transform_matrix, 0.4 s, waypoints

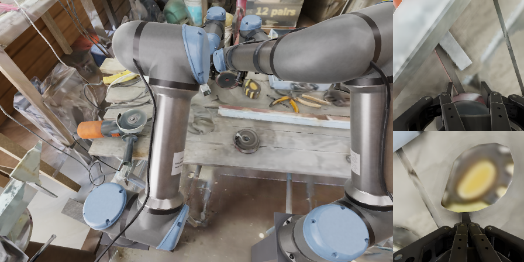R 663 -82 13, 0 0 -100, -91 42 0, 0. L 722 45 11, 0 0 -100, 91 -42 0, 47. Camera -111 -4 765, 54 11 -83, 12 -99 -6
right matrix: -0.419 -0.908 0.005 0.663 -0.908 0.419 0.003 -0.082 -0.004 -0.003 -1.000 0.013; gripper: 0.000
left matrix: 0.419 0.908 0.003 0.722 0.908 -0.419 0.000 0.045 0.001 0.003 -1.000 0.011; gripper: 0.047

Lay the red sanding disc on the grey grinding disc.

right matrix: -0.422 -0.907 0.007 0.663 -0.907 0.422 0.003 -0.082 -0.006 -0.005 -1.000 0.013
left matrix: 0.421 0.907 0.003 0.719 0.907 -0.421 0.000 0.039 0.001 0.003 -1.000 0.011; gripper: 0.046
